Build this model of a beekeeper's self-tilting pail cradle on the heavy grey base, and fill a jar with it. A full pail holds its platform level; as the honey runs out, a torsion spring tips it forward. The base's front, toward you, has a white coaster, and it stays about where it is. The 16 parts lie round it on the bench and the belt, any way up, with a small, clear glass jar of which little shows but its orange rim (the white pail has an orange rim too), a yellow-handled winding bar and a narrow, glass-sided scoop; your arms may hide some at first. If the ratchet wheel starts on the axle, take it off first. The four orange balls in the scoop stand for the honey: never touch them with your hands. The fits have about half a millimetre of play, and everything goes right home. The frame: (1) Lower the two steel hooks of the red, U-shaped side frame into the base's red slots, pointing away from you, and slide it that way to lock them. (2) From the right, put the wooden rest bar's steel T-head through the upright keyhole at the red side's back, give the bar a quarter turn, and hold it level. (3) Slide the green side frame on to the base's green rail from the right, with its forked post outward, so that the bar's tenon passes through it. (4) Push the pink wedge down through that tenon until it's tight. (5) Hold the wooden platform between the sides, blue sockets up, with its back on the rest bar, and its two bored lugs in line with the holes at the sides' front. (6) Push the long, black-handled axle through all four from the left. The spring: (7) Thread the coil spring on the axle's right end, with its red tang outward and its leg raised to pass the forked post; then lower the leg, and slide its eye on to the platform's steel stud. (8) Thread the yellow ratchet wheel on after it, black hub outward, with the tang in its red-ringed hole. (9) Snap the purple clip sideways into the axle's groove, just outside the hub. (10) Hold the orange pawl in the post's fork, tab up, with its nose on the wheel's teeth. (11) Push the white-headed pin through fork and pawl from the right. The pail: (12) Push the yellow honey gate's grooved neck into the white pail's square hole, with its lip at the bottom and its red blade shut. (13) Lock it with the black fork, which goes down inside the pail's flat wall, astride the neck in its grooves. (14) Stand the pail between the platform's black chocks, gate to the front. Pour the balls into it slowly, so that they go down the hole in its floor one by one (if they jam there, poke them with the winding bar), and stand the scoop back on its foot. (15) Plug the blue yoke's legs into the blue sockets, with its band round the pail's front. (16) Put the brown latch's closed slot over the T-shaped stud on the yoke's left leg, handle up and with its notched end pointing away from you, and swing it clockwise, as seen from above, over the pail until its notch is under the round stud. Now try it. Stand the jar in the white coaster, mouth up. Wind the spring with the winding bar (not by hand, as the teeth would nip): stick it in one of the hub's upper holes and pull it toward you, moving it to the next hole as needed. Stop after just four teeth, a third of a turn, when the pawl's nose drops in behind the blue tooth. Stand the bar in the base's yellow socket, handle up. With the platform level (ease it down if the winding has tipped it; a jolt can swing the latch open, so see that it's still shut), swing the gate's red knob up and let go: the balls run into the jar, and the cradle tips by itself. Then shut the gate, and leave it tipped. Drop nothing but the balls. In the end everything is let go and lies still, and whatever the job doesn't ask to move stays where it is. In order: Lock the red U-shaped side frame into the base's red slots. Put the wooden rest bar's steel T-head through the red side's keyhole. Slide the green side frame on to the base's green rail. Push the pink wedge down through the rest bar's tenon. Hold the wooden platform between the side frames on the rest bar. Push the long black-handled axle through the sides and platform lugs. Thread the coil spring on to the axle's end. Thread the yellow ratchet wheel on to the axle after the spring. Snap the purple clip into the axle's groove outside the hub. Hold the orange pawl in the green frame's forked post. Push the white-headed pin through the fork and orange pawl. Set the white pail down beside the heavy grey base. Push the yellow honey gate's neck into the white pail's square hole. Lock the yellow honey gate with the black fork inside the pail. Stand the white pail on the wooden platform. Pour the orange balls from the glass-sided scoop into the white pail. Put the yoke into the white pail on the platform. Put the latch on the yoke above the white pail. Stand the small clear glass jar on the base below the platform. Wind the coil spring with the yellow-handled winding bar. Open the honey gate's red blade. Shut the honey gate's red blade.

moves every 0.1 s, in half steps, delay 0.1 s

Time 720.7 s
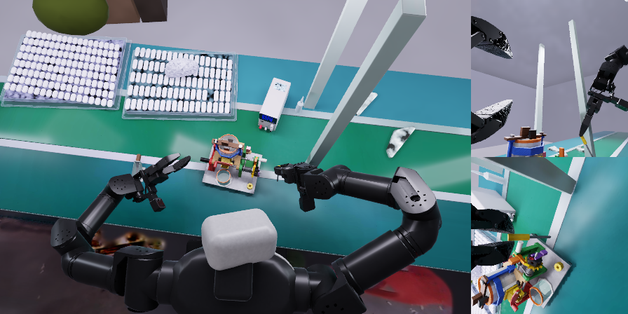C570 R536802355470584545406483471013e609689286 L452770350582461542533592521075e376746261

R410490573505514516490e432506563
R440496541503508510490e458506537
R475500517e481504515
R493502503
hold
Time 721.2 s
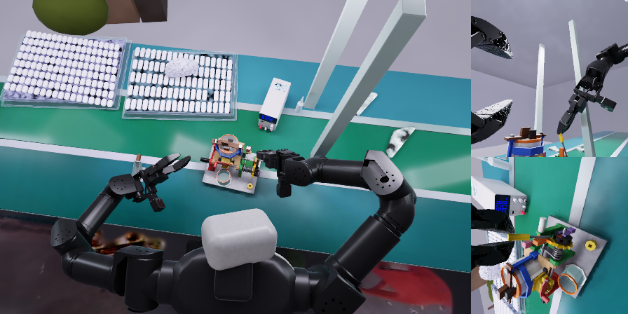C570 R523801365467580550406476477013e598690297 L452770350582461542533592521075e376747262

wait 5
L508498509e503502503
L526492533500496500500e510510515
L554482564501492502500e522520531
L580470587503492503500e533524548
L601452603500492503500e543524563
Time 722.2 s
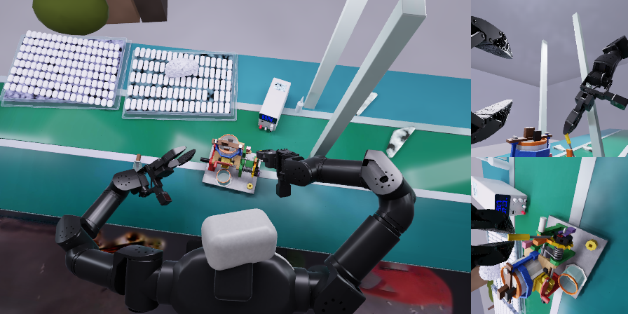C570 R523801365467580550406476477013e598690297 L461768362581464546529593522075e380749268

L616438612498492504500e552520574
L628426607498496504500e557510583
L634420595497498505500e561500585
L628422579495500507500e557490580
L615428556495504507500e551484569
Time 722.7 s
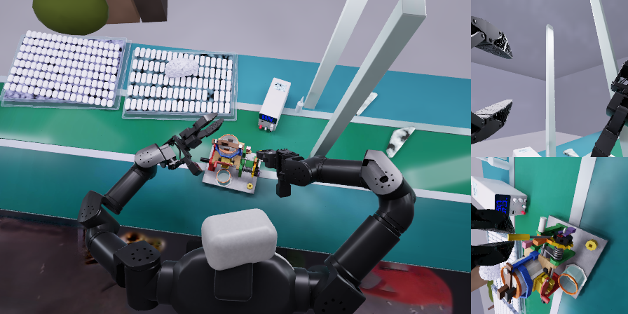C570 R523801365467580550406476477013e598690297 L488755386580470552523595520075e391752283

L593442538495504507500e541484554
L556464522e526488533
L525486505e511494514
L510500500
hold
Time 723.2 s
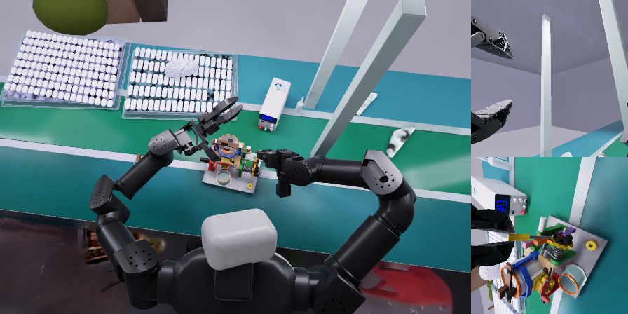C570 R523801365467580550406476477013e598690297 L503745393582475552519597517075e399749293

hold
hold
L508508501498502504500e504496505
L528532500495506517500e513492516
L554562500492512532500e523484528
L568590499491518546500e536474541
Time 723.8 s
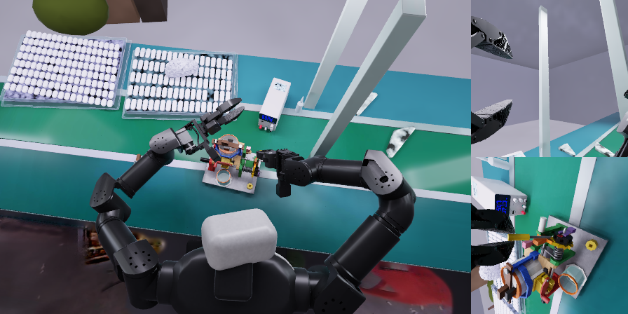C570 R523801365467580550406476477013e598690297 L507750394585483550511598513075e400747295

L566612498490518557500e542464549
L550624501490518567500e546456550
L525626503492516573500e549450551
L494614512498512574500e548446546
L467598519501510571500e546446540
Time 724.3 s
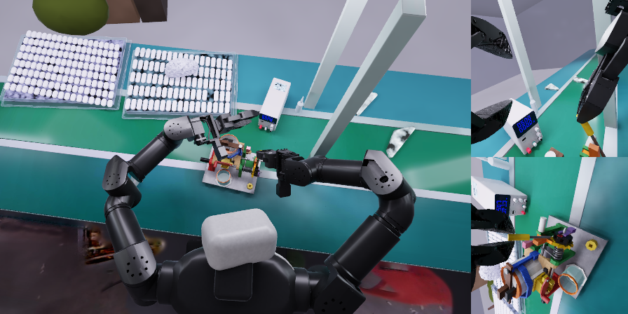C570 R523801365467580550406476477013e598690297 L517783394583543536452587507075e412737307

L449574523502506563500e541450531
L449546526503504549500e532460523
L464524516502502532500e521474514
L485508507500500513500e509488505
hold
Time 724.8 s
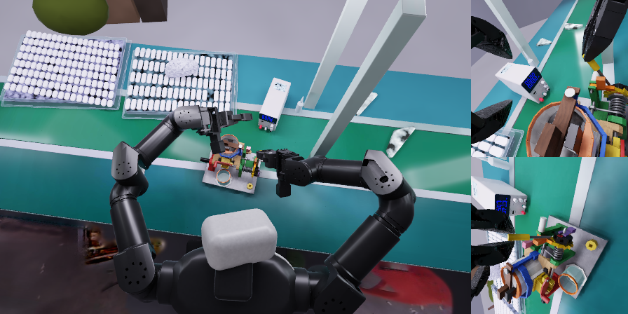C570 R523801365467580550406476477013e597690297 L508795398564569534424565510075e418729313

hold
hold
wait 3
R501502502492506496490
R501504504487512493490
R496498508493508495490
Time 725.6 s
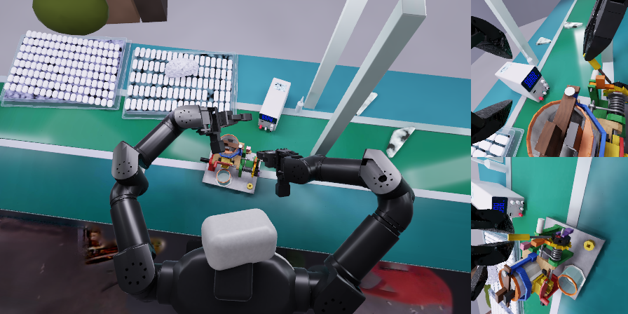C570 R524802365471583547404477482013e596689298 L508795398563570534424564509075e419728313

R498498507493508495490
R502504506487512493490
R498500507492506496490
R498500507493508495490
R503506503487512493490
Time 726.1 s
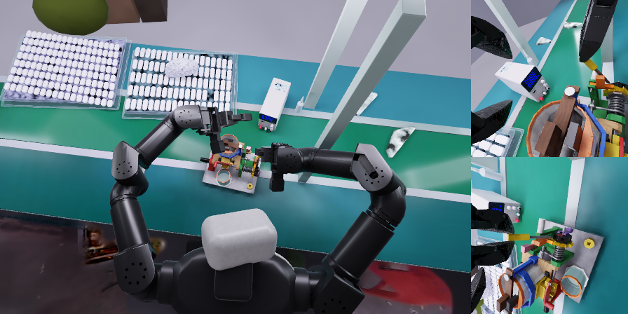C570 R524802367479588543402480492013e591688301 L508795398563570534424564509075e419728313

R497500505491508495490
R498500504
R499506496
R499508493
R499506493
